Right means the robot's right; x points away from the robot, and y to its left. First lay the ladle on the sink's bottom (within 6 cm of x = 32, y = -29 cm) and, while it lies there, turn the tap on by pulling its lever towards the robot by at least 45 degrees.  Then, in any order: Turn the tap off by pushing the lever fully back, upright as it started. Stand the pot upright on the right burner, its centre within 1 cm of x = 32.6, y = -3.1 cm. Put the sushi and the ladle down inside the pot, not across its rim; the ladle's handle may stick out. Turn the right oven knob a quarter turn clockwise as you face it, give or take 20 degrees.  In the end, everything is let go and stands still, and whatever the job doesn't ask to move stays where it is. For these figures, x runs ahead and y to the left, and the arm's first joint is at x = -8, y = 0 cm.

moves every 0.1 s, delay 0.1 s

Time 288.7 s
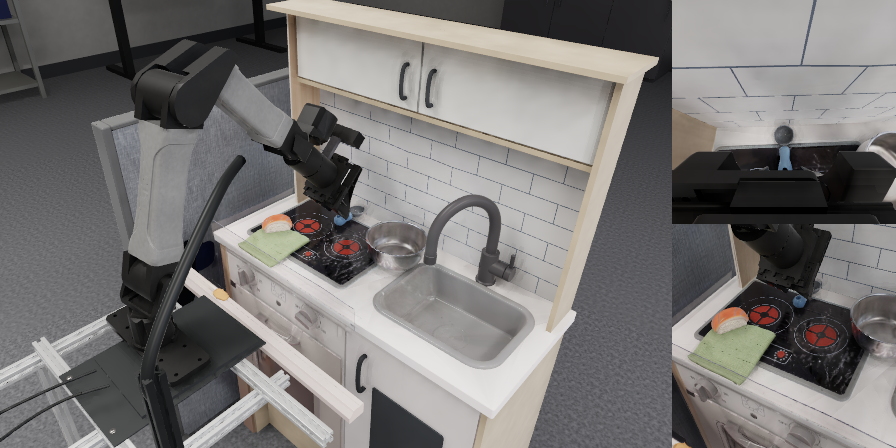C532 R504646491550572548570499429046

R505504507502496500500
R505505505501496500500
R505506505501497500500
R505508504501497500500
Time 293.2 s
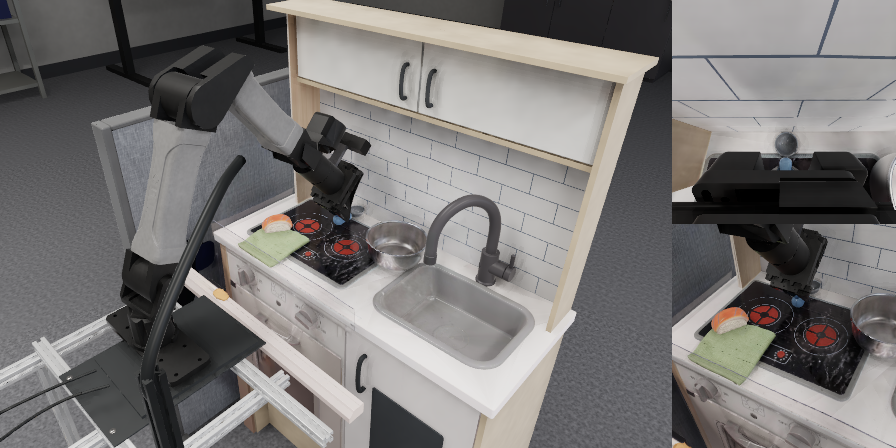C532 R506651493547572550573501431016

R487428466512502489490
R495444462509507491490
R502468458504511495490
R506491451499515499490
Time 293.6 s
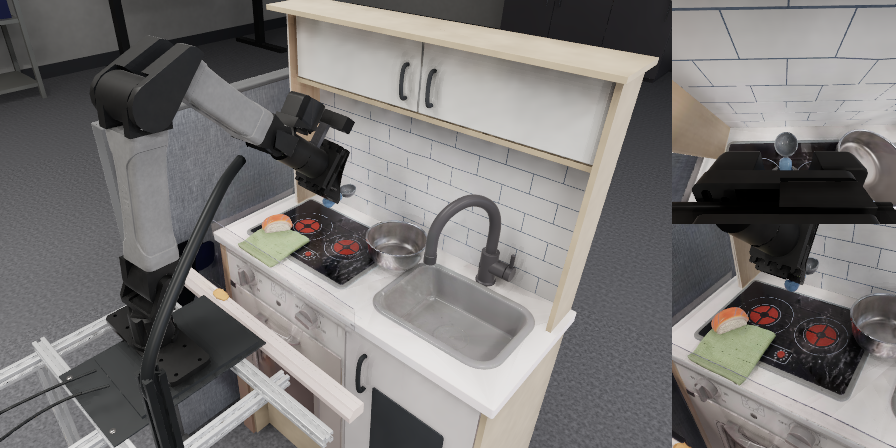C532 R502633484555562556571501429016

R502501459497512501490
R499500458497513502490
R500495459499514501490
R502493452499516500490
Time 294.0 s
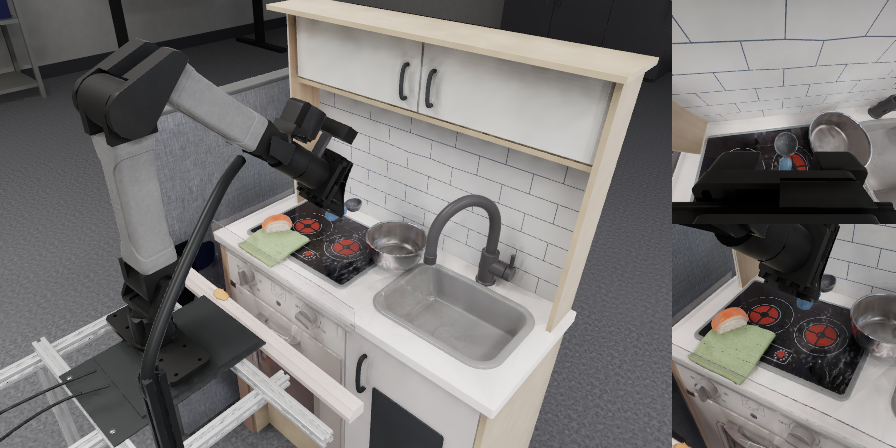C532 R503635471560565546562497422016

R503492460500514500490
R502495459499514501490
R501496458499515501490
R500498451499517501490
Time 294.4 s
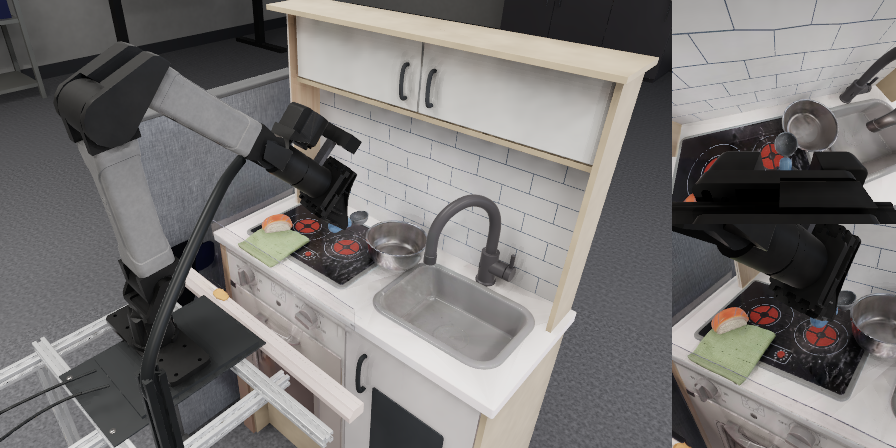C532 R506634459566567535551495414016

R499497460499514501490
R501498460499514501490
R503498459499515501490
R504499452499517501490
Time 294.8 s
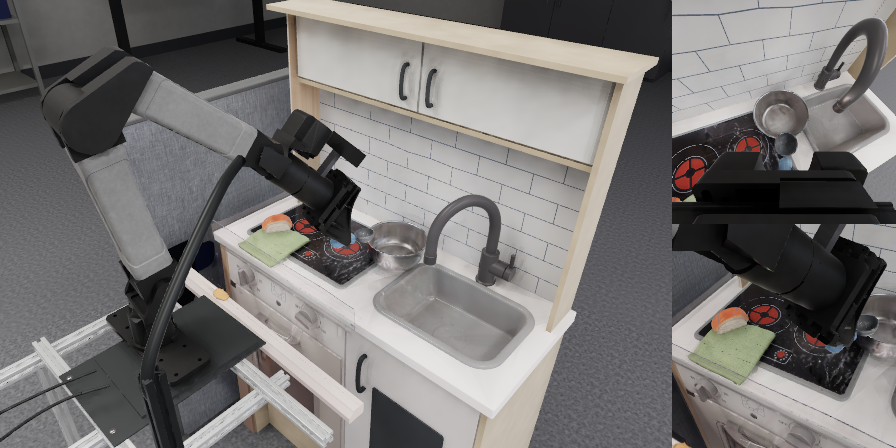C532 R507635447569569523538493408016

R501498463499513500490
R505500468500508501490
R511502468501505502490
R516504466501503503490
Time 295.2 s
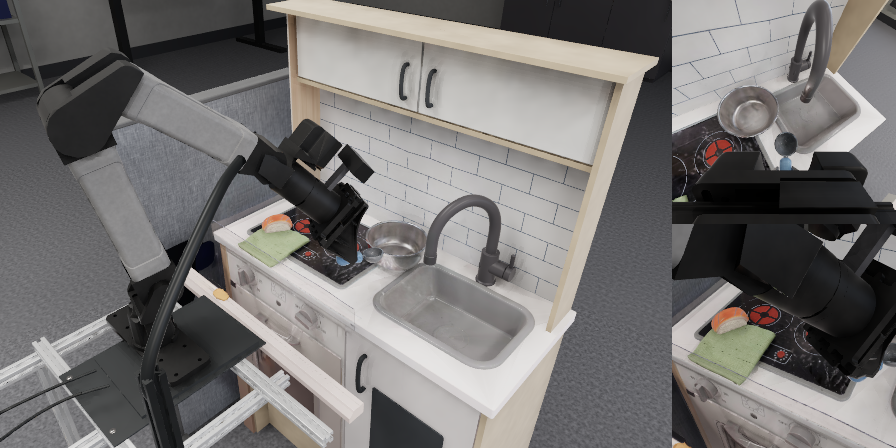C532 R510636434570570512525491404016

R523507469501497505490
R527509480502490506490
R535505488504486505490
R531495498505487500490
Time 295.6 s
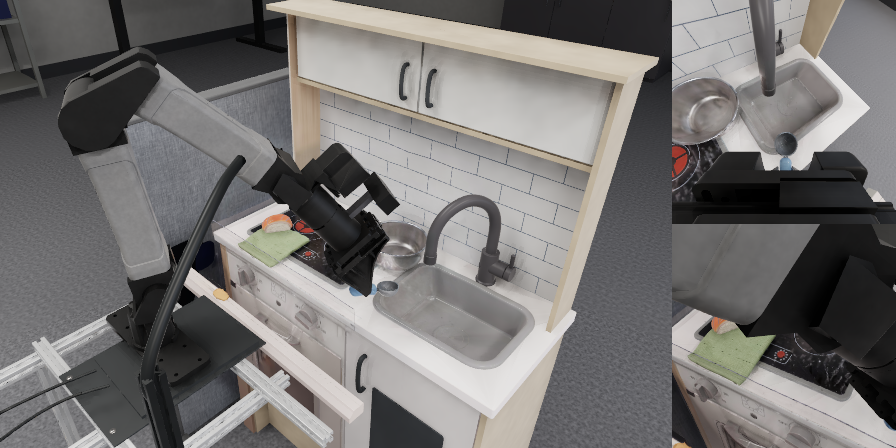C532 R516642420564577506520491403016

R533493500505486499490
R534496498505486500490
R542499493505485502490
R533497493504488501490
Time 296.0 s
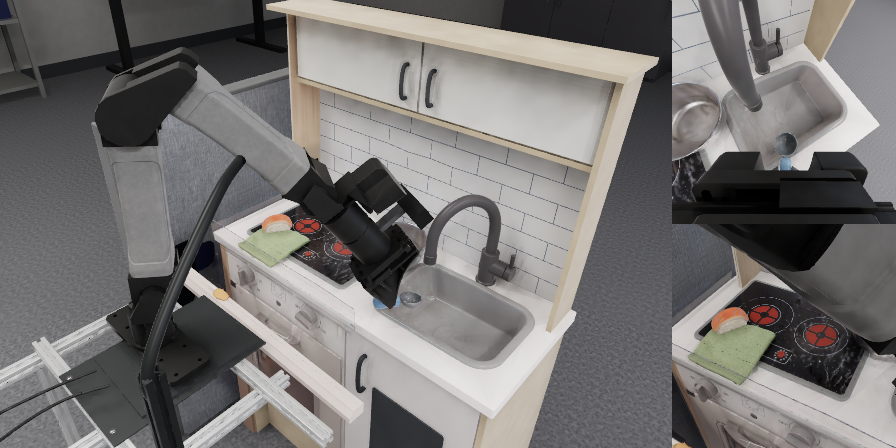C532 R526645416560579513529494404016

R531499494504487502490
R530502497504486504490
R536506495504486505490
R526502497504489503490
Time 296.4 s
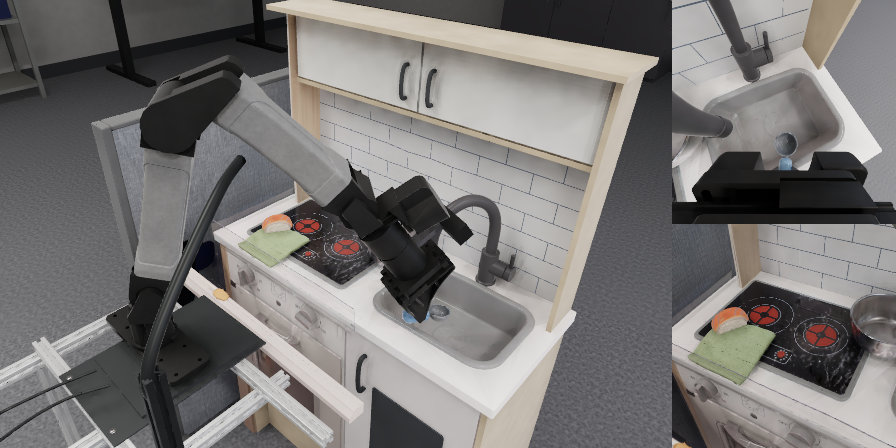C532 R538648412555581519537497407016

R522505504503488503490
R523510514503485503490
R530515518503484503490
R526518521503484502490
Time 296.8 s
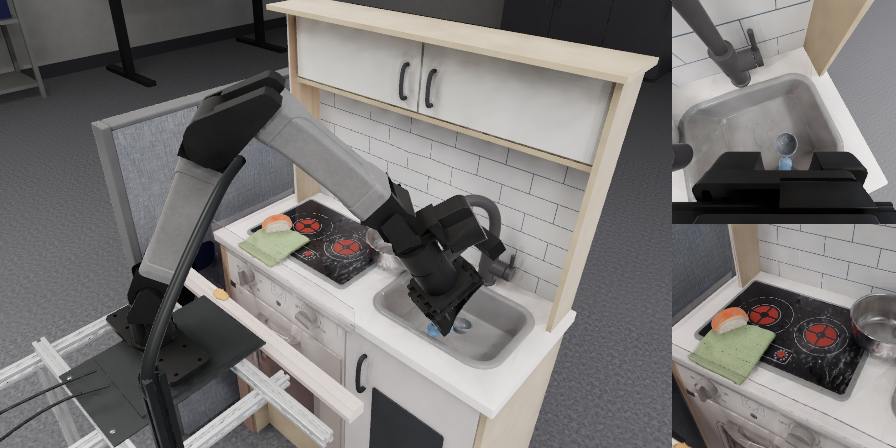C532 R547653410549584524544499410016

R519515523502486501490
R514511524502487500490
R513506523502488500490
R512501519503491499490
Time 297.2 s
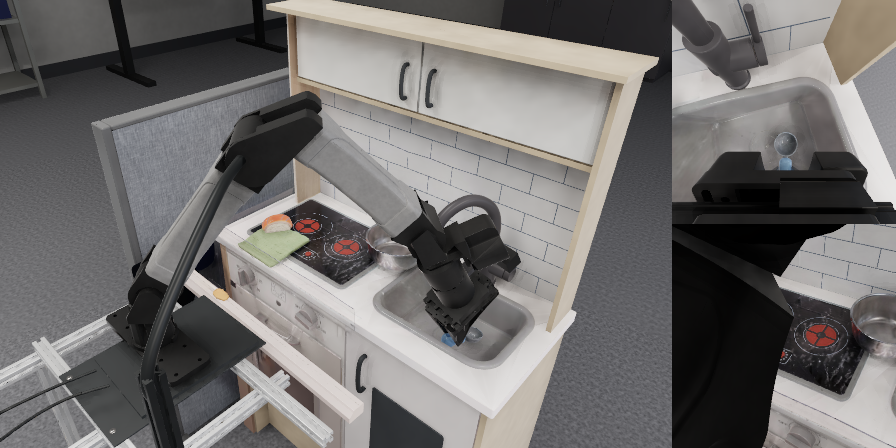C532 R553661413544586528554500416016

R509500515503493499490
R506500512503495498490
R505502512503496499490
R506502513503496498490
